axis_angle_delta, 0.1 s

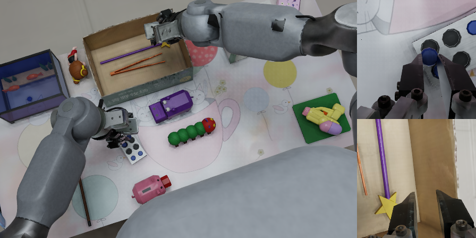R 615 -64 143, 46 27 -84, 87 2 49, 20. L 349 112 58, -4 -26 -96, -98 18 -1, 14. Camera 99 33 1221, 21 -7 -97, -31 -95 0

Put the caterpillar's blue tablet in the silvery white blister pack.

right position: 0.0 0.0 0.0; rotation: -0.01 0.92 -0.38 0.1; gripper: 2.0
left position: -0.4 -0.2 -2.9; rotation: 0.58 0.81 0.01 0.5; gripper: 0.0
